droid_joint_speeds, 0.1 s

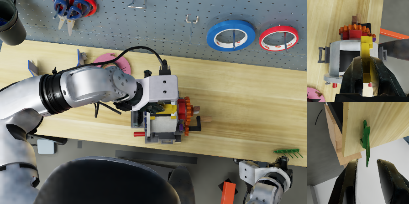R joints 5 -60 43 -8 -52 57 19, 162 -359 72, 49 -52 -70, 87 23 44, 23. L joints -72 43 -53 -14 -63 67 -18, 239 -19 209, 1 -55 -83, -98 -16 9, 10. Camera 105 -19 811, 23 3 -97, 14 -99 0

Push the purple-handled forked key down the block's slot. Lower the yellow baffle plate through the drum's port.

[0.00, 0.00, 0.00, 0.00, 0.00, 0.00, 0.00, 0.71, 0.02, -0.01, -0.05, 0.05, 0.07, -0.07, -0.06, 1.00]
